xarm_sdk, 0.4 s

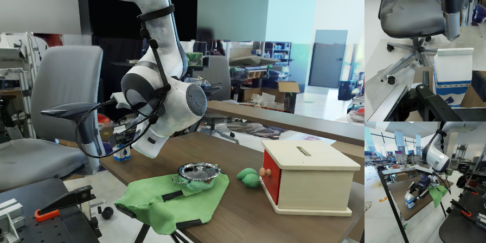R 510 348 61, -16 86 -48, 98 18 0, 60. Camera 254 -325 309, 56 78 -26, 81 -58 0
arm.set_servo_cartesian([510.0, 347.8, 61.0, 179.6, -61.4, 100.9])
arm.set_gripper_position(567)

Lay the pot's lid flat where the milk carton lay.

arm.set_servo_cartesian([517.0, 314.1, 75.7, 179.7, -58.5, 99.9])
arm.set_gripper_position(563)
